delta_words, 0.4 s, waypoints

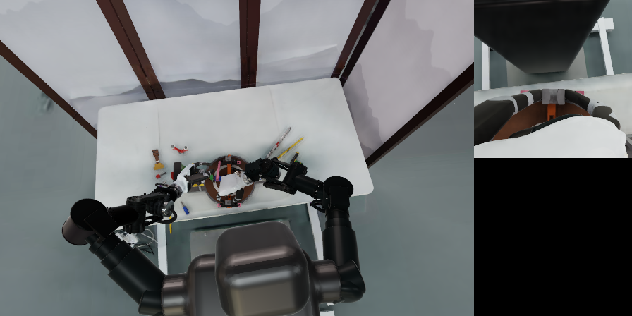R -52 1145 252, 2 86 -51, -100 1 -2, 22, tips -30 132 183, -35 170 191, -34 130 137, -57 133 135, -75 133 133. L -108 1019 354, 92 -6 38, -29 52 80, 26, tips 47 128 182, 54 170 190, 48 129 136, 70 130 131, 89 132 128. Camera 1244, -1 93 36, 100 2 0

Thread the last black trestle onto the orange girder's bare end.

R away 7 tipright 1 close 22t500499500i500500500 L right 1 tipaway 0 open 1t499502499i500500500r500500500
